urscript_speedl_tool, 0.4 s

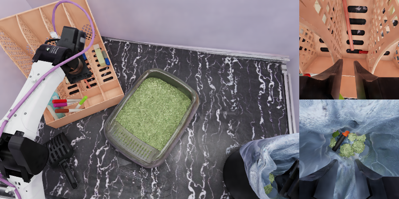R 378 577 -37, 20 85 49, 93 -1 -37, 33. L -262 668 323, -23 90 36, 90 6 43, 20. Camera 775, 0 94 33, 100 0 0

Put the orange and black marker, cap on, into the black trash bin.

speedl(in_tool([0.117, 0.002, -0.186, -0.01, 0.20, 0.00]), a=5) # right
rq_move(160) # right
speedl(in_tool([-0.031, 0.003, 0.059, 0.00, -0.01, 0.00]), a=5) # left
rq_move(199) # left
